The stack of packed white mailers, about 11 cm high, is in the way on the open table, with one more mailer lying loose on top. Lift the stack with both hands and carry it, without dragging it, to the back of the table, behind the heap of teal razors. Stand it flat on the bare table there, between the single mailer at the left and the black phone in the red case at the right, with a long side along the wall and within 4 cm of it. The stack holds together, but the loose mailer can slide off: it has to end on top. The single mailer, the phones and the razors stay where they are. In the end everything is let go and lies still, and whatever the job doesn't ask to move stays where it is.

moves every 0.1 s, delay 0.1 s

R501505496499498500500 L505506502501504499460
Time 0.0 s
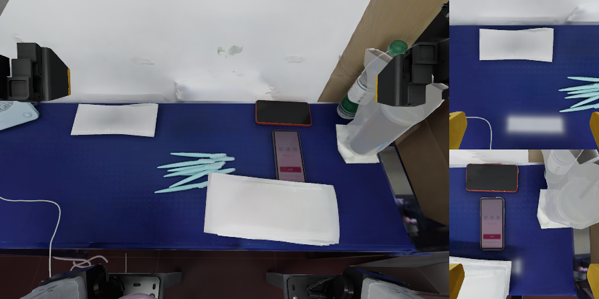C563 R569560307497589545600503500094 L429556307501586551600501497094

R501510492497497501500 L510511504501508497460
R502518485495493502500 L520520507503515495460
R501520479495490503500 L529523509505521493460
R498512484498490502500 L526515505504517494460
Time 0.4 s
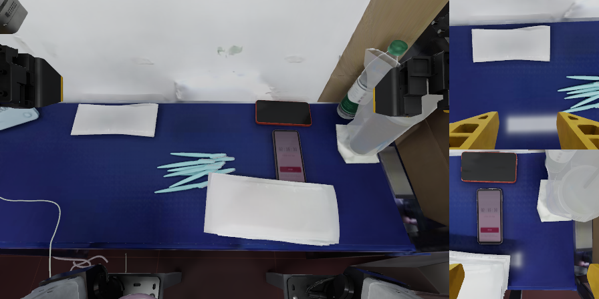C563 R570565304496592539600504501094 L431562310506586550600499491033

R495510483499489503500 L529515502506519493477
R495514480499488504500 L532518503508522492495
R496511484500490504500 L527514500506518493500
R494511484500489505500 L530515499506520492500
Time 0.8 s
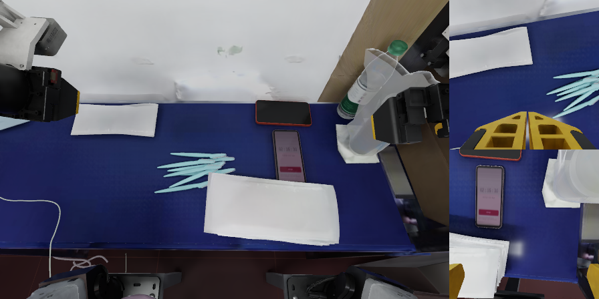C563 R571571298490594533599508507094 L438571311519584551596494474000

R492513482500488506500 L533517499509522491500
R491518477500487507500 L538523495510526490500
R489518477501486508500 L540525491510527489500
R487517478502486508500 L540523488511527489500
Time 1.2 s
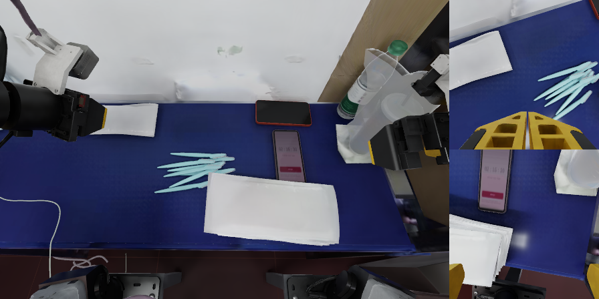C563 R570578291482595527598514514094 L446580312535579550589489456000

R486517479503486509500 L541522486512527488500
R489509487504489507500 L531511489510521491500
R488508488505489507500 L530510486510520490500
R486510487506489508500 L531512485513521490500
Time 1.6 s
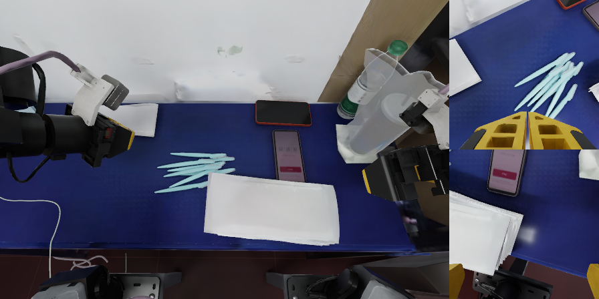C563 R568585284473594522595522523094 L455590309551572547577486437000

R488508489506491507500 L527509485510518491500
R487508490507491507500 L527510481510519490500
R485509488507491508500 L529511480513520489500
R487507491506493507500 L525508482510517491500
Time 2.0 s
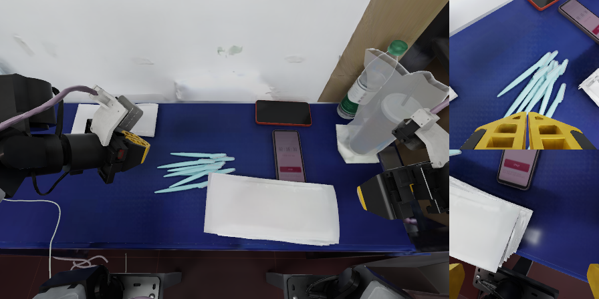C563 R565589280465591521592528529094 L462596305563564544565487425000

R486507491508492508500 L525508478510518490500
R485509490509492509500 L526509476514519489500
R486506492508493507500 L523507477511516490500
R486505494509493507500 L522506475511516489500
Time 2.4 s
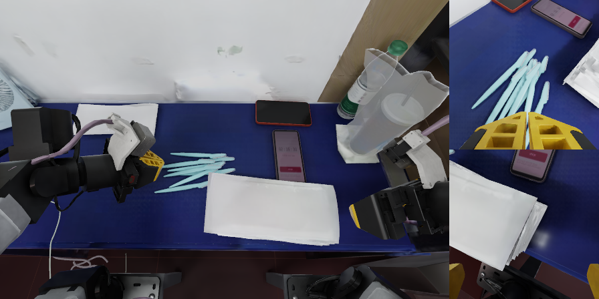C563 R562594275458588521588534534094 L468603299573556538552490415000

R486505495510494507500 L521504477512516489500
R485506494509495508500 L521506474511516489500
R489501498508496505500 L516500481509512491500
R490500500508496505500 L514497483509511491500
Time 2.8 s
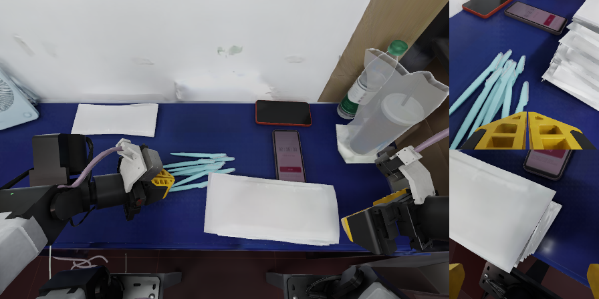C563 R559597272451585522584538538094 L473607292581548533541493409000

R491500500508497504500 L512496485509510492500
R490501499508497505500 L512498484508510492500
R491500499508498504500 L511497485507509493500
R492499500507498504500 L510497487507508493500
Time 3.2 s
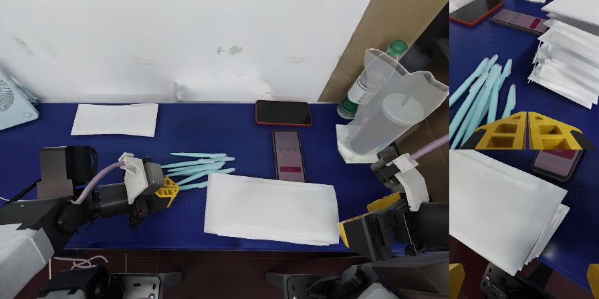C563 R557598271448582523582540541094 L476609289586542530535497406000

R493499501507498503500 L509496488506507493500
R493499501506498503500 L508497489506507493500
R493499501506498503500 L508496489506507494500
R494498501506499503500 L508496489505506494500
